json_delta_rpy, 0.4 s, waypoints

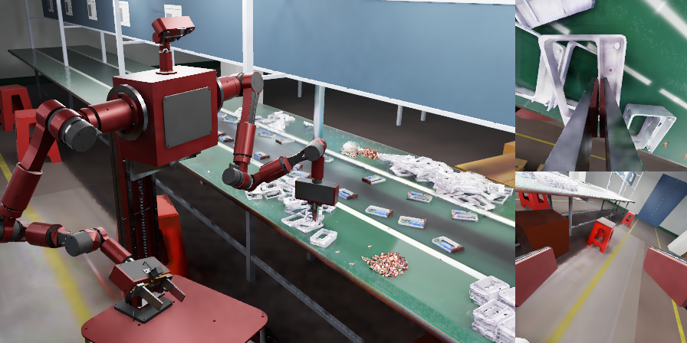R 423 -423 103, 93 1 -36, 13 -94 31, 92. L 420 360 40, 0 0 -100, 99 14 0, 1. Base. Camera 1279 -1222 880, -55 76 -34, 81 58 0

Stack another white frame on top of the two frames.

{"right": {"position": {"x": 0.0, "y": 0.2, "z": 0.2}, "rotation": {"roll": 0.0, "pitch": -0.1, "yaw": 0.0}}, "left": {"position": {"x": 46.3, "y": -39.8, "z": 18.1}, "rotation": {"roll": 0.4, "pitch": 0.8, "yaw": -2.7}, "grip": 0.00}, "base": {"forward": -0.1, "left": 0.1, "turn_left": 0.0}}
